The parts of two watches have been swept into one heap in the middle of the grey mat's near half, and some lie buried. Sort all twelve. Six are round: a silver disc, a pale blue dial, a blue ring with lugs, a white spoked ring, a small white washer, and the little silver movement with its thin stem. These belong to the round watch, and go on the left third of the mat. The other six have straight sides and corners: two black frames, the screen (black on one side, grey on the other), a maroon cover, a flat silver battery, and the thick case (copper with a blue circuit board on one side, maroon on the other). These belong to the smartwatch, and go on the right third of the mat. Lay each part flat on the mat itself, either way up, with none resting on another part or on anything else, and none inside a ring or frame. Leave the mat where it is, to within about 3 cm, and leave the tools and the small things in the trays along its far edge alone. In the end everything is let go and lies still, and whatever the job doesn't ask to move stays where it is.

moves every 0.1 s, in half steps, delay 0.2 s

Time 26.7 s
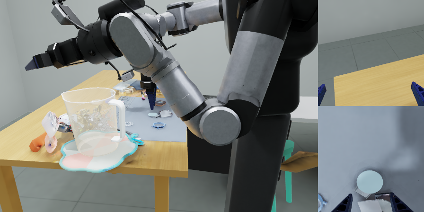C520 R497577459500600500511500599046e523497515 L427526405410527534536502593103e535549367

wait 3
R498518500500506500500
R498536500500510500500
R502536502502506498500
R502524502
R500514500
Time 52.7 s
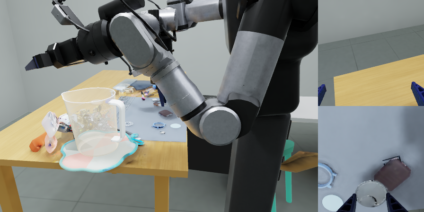C520 R507572455500600501522499598037e523493514 L427526405410527534536502593103e535549367

R501498496
R501498496
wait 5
R483500488500490500490
R469500474500480500490
R442502452500466500490
R420504437502454500490
R423524443502460500490
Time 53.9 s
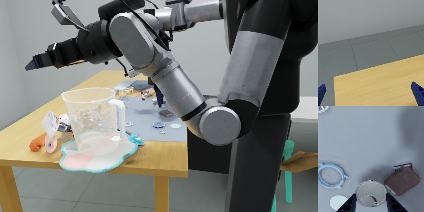C520 R502572449500600499509501600037e520493509 L427526405410527534536502593103e535549367

R437542455502468500490
R464552481502484500490
R486550498
R499536508
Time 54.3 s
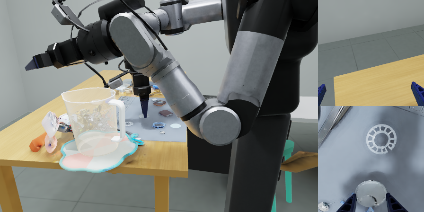C520 R489578438500600499480501598037e516495492 L427526405410527534536502593103e535549367

R502520502
R498508502500500500514
R499506504500500500509
R499504504502502500505
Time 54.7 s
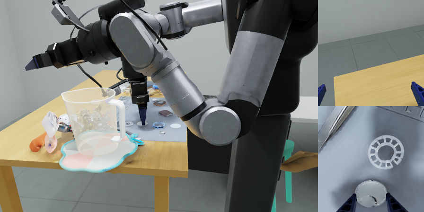C520 R488583437500600500480500598037e516498490 L427526405410527534536502593103e535549367

R499502506
R499502506
R499502506
R497500504
